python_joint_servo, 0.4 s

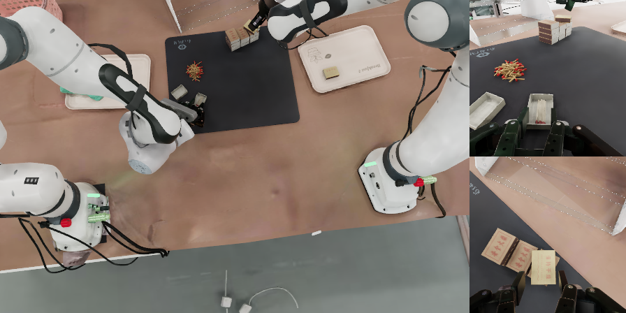R joints 21 27 12 -120 0 167 -15, 562 -144 94, 26 27 -93, 72 -69 0, 48. L joints -4 42 -51 -150 152 109 -147, 307 99 17, 73 -46 -50, -53 -85 0, 32. Camera -163 3 1040, 25 -2 -97, -11 -99 -1
right.servo_j([0.363, 0.471, 0.216, -2.088, -0.004, 2.912, -0.260])
right.gripper.move(0.048)
left.servo_j([-0.070, 0.731, -0.896, -2.622, 2.654, 1.904, -2.562])
left.gripper.move(0.032)

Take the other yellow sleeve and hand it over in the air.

right.servo_j([0.384, 0.531, 0.194, -2.079, -0.018, 2.965, -0.246])
